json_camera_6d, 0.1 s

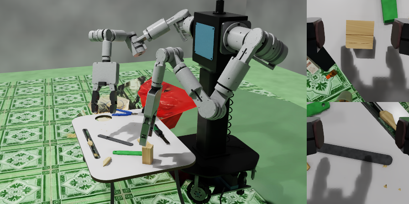R -284 54 1981, -5 100 -5, -92 -3 39, 101. L -38 187 1770, -18 91 38, 27 -33 91, 101. Camera 921, 0 -94 -34
{"right": {"position": [-0.284, 0.054, 1.981], "rotation": [-0.392, -0.062, -0.918, -0.919, -0.027, 0.394], "gripper": 0.101}, "left": {"position": [-0.038, 0.187, 1.770], "rotation": [-0.947, -0.263, 0.186, 0.268, -0.326, 0.906], "gripper": 0.101}}

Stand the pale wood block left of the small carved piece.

{"right": {"position": [-0.284, 0.054, 1.981], "rotation": [-0.392, -0.062, -0.918, -0.918, -0.027, 0.395], "gripper": 0.101}, "left": {"position": [-0.035, 0.187, 1.772], "rotation": [-0.947, -0.261, 0.185, 0.268, -0.329, 0.906], "gripper": 0.101}}
